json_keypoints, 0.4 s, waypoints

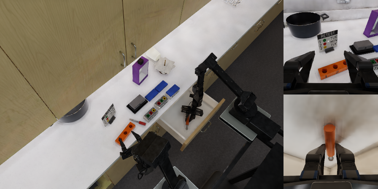R 225 -206 -141, -9 33 -94, -82 -56 -11, 19. L 347 258 199, 95 -24 -21, -25 -97 1, 65. Camera 29 487 1264, 35 -37 -86, -71 -70 1
{"right": {"points": [235.8, -244.6, -27.9, 240.9, -194.7, -138.6, 209.0, -216.4, -143.1]}, "left": {"points": [233.8, 287.4, 224.6, 337.0, 217.1, 199.9, 357.9, 299.5, 198.9]}}

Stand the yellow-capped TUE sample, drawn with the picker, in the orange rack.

{"right": {"points": [239.4, -243.0, 63.9, 241.0, -196.4, -47.6, 217.5, -212.7, -51.1]}, "left": {"points": [233.8, 287.4, 224.9, 337.0, 217.2, 200.0, 357.9, 299.6, 199.1]}}
